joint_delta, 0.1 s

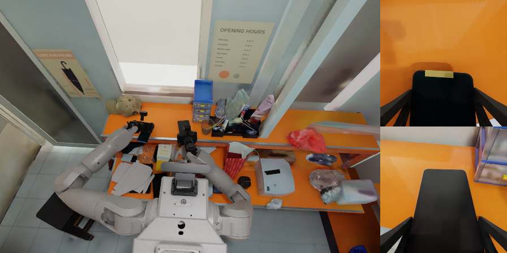R joints -21 -22 43 120 -63 -44 -59, 569 22 401, 85 22 -48, 23 -97 -4, 85. L joints 40 67 -46 -111 108 46 -37, 615 291 388, 56 -22 -80, -20 -97 13, 78. Camera -102 -21 1536, 54 1 -84, 5 -100 2

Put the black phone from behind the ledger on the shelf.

R505541494469548495503460 L525487491530500502460459
